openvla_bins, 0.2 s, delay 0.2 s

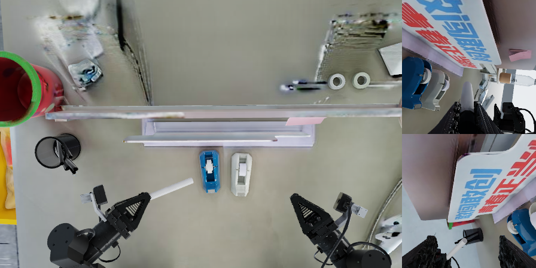R 219 152 734, -61 -76 24, 23 11 97, 52. L -131 150 748, 71 -64 29, 31 -9 -95, 13. Camera 946, -5 11 -99

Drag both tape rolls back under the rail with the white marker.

122 138 134 123 116 117 140 142 131 130 121 139 139 0
